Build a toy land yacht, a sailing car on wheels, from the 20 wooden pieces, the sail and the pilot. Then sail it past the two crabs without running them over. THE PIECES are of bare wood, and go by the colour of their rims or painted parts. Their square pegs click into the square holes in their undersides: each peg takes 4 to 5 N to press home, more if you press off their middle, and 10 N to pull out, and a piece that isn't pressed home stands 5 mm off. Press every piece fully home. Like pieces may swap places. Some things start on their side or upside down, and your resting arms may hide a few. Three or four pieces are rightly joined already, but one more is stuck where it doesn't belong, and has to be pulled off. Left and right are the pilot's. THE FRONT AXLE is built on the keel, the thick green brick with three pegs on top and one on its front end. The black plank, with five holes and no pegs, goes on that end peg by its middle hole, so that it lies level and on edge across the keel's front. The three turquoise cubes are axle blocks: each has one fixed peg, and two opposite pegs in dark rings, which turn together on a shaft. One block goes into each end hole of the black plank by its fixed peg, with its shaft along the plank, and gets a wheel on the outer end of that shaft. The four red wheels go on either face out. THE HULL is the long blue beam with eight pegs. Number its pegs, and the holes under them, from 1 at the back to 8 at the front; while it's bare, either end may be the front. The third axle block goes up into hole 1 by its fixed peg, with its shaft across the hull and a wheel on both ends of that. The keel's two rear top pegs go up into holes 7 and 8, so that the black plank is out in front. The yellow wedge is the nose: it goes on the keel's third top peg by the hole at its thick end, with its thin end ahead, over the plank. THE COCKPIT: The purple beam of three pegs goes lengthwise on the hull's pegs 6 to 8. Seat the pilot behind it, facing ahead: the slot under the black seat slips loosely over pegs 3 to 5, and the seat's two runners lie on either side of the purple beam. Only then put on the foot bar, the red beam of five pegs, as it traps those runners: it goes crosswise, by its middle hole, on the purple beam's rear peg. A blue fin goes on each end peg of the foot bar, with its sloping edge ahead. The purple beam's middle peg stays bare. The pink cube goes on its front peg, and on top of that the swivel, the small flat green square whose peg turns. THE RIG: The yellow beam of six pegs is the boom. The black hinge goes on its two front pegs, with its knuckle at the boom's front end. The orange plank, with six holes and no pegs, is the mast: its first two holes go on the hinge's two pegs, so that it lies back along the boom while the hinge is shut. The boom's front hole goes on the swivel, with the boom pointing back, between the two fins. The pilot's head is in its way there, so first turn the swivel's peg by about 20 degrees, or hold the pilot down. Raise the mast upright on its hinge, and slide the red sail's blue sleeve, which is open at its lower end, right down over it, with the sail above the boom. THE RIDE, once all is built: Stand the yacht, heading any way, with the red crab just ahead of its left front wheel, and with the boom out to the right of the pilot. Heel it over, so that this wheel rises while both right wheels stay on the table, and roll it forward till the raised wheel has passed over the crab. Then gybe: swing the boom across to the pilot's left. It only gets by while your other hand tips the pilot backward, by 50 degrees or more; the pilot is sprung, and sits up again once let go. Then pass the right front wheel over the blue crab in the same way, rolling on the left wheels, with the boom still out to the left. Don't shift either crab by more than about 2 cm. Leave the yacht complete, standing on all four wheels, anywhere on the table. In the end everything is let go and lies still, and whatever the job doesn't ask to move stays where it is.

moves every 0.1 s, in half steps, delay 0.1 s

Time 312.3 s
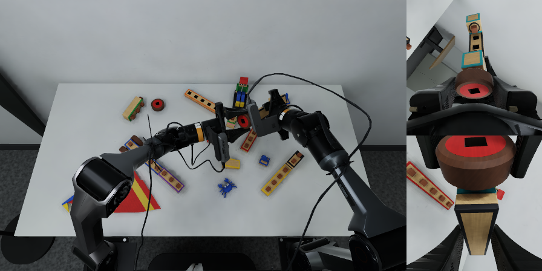C565 R549665345482577561471437572031 L531663341596500527483424563051

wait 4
L503504501498498501490
L501504502
L500502504
L498504505
L496506506
L498506505
L499506503
L500506500
L502506499
L501504502
L499502503
L500504504
L501506506
L501506506
L501504506
L500504504
L498504505
L498504505
L500504504
L500504504
L500504504
L498504505
L500504504
L500504504
L500504504
L498504505
L500504504
L500504504
L499504503
L498504505
L500504504
L499504503
L499504503
L500504504
L500504504
L498504505
L498504505
L500504504
L499504503
L499504503
R489494496501498502490 L502510505497498503490
R480488494502498505490 L504514509
R472486491502496508490 L506520513496496506490
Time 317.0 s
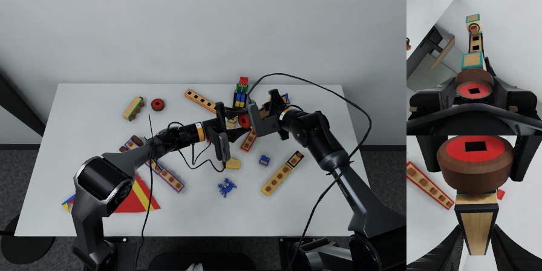C565 R549665345482577561471437572031 L531663341596500527483424563051

R464482488502496510490 L506528517494496507490
R458480486502494510490 L504532518496494506490
R452478482501492513490 L503536516497494503490
R452480482501492513490 L502536514496492506490
R452480482501492513490 L501534513494490511490
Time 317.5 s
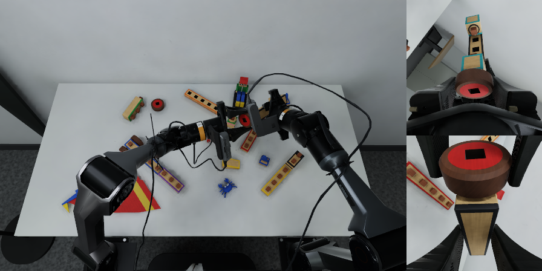C565 R549665345483577561471436572031 L532664342596499527482424562051

R450480483501492513490 L501532513491490513490
R450480483500494513490 L500534513490492516490
R450480481500492513490 L500534513488496512490
R450480481500492513490 L499534516490500511490
R450480483501492513490 L498534514493498510490
